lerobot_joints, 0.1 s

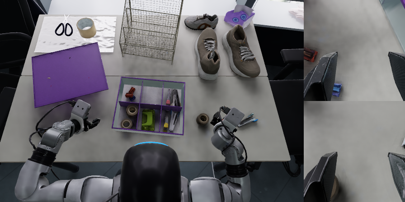R joints -7 -45 -16 -30 98 41 -72, 280 -293 75, 68 -36 -64, -56 -82 -14, 54. L joints -1 82 8 -16 -73 47 -15, 275 238 72, 57 -34 -75, -45 -89 6, 53. Camera -2 7 851, 41 -1 -91, 1 -100 1
{"right_j1.pos": -7.2, "right_j2.pos": -45.3, "right_j3.pos": -16.0, "right_j4.pos": -30.1, "right_j5.pos": 97.5, "right_j6.pos": 40.6, "right_j7.pos": -71.5, "right_grip.pos": 67, "left_j1.pos": -1.2, "left_j2.pos": 81.8, "left_j3.pos": 7.8, "left_j4.pos": -16.4, "left_j5.pos": -73.0, "left_j6.pos": 47.2, "left_j7.pos": -15.2, "left_grip.pos": 66}

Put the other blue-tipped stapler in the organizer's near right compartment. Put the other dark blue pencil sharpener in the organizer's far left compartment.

{"right_j1.pos": -7.1, "right_j2.pos": -48.7, "right_j3.pos": -19.1, "right_j4.pos": -23.4, "right_j5.pos": 98.5, "right_j6.pos": 41.5, "right_j7.pos": -71.4, "right_grip.pos": 68, "left_j1.pos": 10.4, "left_j2.pos": 83.0, "left_j3.pos": 16.1, "left_j4.pos": -12.7, "left_j5.pos": -65.4, "left_j6.pos": 40.1, "left_j7.pos": -26.9, "left_grip.pos": 67}
